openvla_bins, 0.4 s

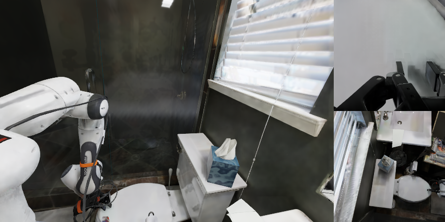R -364 583 821, 41 81 42, -89 46 -2, 34. Camera 558, 8 -92 -38

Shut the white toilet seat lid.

129 132 130 128 128 128 101
